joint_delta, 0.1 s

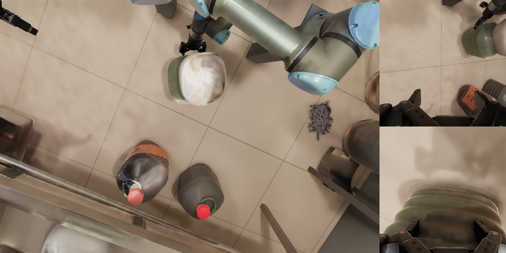R joints 166 19 88 -181 -58 221, -199 62 113, -58 -11 -81, 45 -87 -20, 87. L joints 206 -59 114 -129 -71 -65, -402 621 637, -18 -41 -89, 1 -91 42, 87. Camera -314 85 1531, -18 -14 -97, 43 -90 5

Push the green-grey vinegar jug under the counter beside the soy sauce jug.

R510502505488508509501 L500500500500500500501
